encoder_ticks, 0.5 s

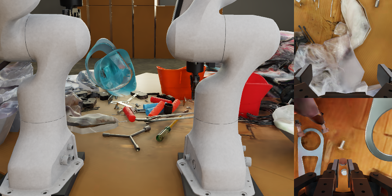R joints -5 22 2 -130 -4 150 48, 532 -251 60, -2 -2 -100, -100 4 2, 11. L joints -1 -41 0 -153 0 113 45, 334 216 323, 2 1 -100, -100 2 -2, 85. Camera -678 -49 408, 96 1 -29, 1 -100 0
1987,2297,2072,574,2000,3756,2590,11,2042,1578,2047,302,2052,3337,2561,85

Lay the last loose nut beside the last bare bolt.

1976,2335,2078,569,2014,3811,2578,0,2042,1578,2047,302,2052,3337,2561,85
